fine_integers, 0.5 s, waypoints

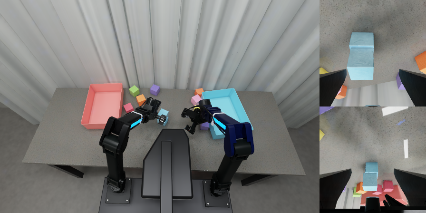R 365 -127 146, 20 44 -88, -89 45 2, 83. L 408 82 149, 45 -20 -87, 42 91 1, 82. Camera -119 23 1102, 53 3 -85, 3 -100 -2
36470,-12749,14560,-14115,22972,3886,8310,40832,8170,14899,5750,25748,-1334,8244

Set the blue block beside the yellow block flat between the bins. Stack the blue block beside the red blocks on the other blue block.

36468,-12739,14565,-14112,22977,3884,8332,37787,14370,16921,5951,25817,-1444,8380
